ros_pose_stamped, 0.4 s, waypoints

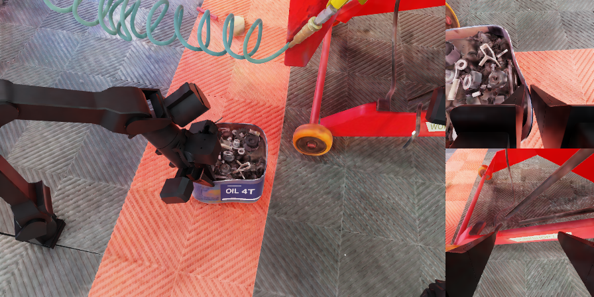R 347 -394 257, 76 1 -65, 1 -100 -1, 86. L 157 63 117, -5 -58 -81, -100 5 2, 6. Camera -200 -50 790, 54 13 -83, 24 -97 0
right_pose: {position: {x: 0.3471, y: -0.3942, z: 0.2567}, orientation: {x: -0.910, y: -0.003, z: -0.415, w: 0.006}}
right_gripper: {position: 0.0859}
left_pose: {position: {x: 0.1569, y: 0.0629, z: 0.1165}, orientation: {x: 0.657, y: -0.688, z: 0.203, w: 0.231}}
left_gripper: {position: 0.0063}

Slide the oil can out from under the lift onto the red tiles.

right_pose: {position: {x: 0.3471, y: -0.3942, z: 0.2568}, orientation: {x: -0.910, y: -0.003, z: -0.415, w: 0.006}}
left_pose: {position: {x: 0.1343, y: 0.0586, z: 0.1232}, orientation: {x: 0.637, y: -0.703, z: 0.202, w: 0.245}}
left_gripper: {position: 0.0000}
